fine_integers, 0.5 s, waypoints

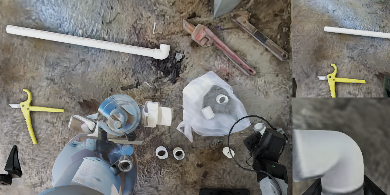R 239 -340 30, 13 -30 -94, -78 -62 9, 41. L 273 511 306, 84 0 -55, 1 -100 2, 98. Camera 497 129 1060, -10 -4 -99, 2 -100 4
23878,-34012,2973,26221,-12353,3676,4139,27267,51112,30633,27482,336,14881,9820

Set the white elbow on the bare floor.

23814,-33965,2776,26304,-12358,3521,5810,27263,51124,30668,27480,337,14898,9820
